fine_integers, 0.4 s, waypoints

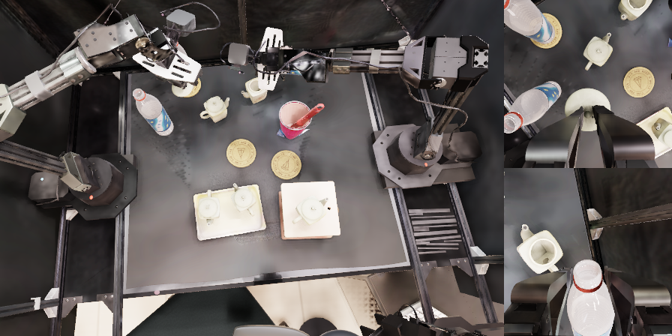R 283 -45 185, 60 18 -78, 80 -20 57, 33. L 168 171 282, 16 -9 -98, -51 -86 0, 8. Camera -273 28 933, 30 -2 -95, -10 -100 -1
28323,-4518,18478,20696,17889,8803,3318,16842,17137,28223,29742,-8094,2723,781

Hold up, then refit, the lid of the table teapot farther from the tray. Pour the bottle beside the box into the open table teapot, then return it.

27891,-3689,13647,16421,17469,4676,0,16709,17152,27812,29816,-8131,2636,0
